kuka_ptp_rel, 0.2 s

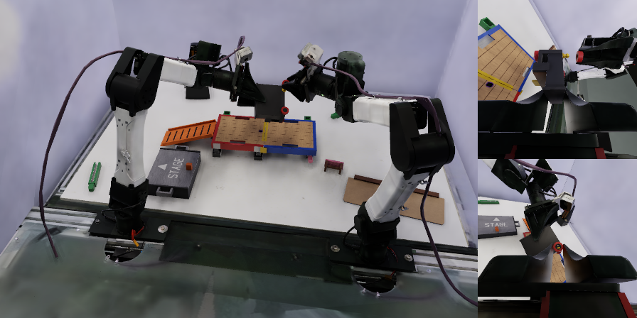R joints 22 75 48 26 -40 -24, 344 -64 275, 47 88 -2, 81 -43 40, 21. L joints -20 104 72 7 67 -36, 342 7 215, 2 -98 -18, -50 -17 85, 29. Camera -714 -79 863, 77 11 -63, 14 -99 0

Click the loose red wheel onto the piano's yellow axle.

R: PTP_REL {A1 -0.50, A2 1.14, A3 -0.38, A4 1.92, A5 -0.82, A6 0.95}
R: GRIP(5.8)
L: GRIP(14.4)
